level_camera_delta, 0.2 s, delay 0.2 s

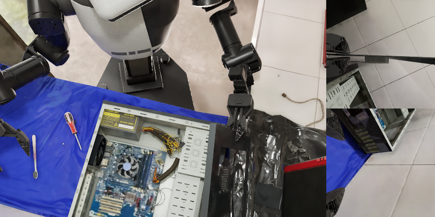R -488 966 116, 41 58 -70, -86 0 -51, 92. L 235 925 193, -26 -11 -96, -88 44 19, 5. Camera 1202, 0 95 31, 100 0 0

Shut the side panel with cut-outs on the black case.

L499498500499500500495
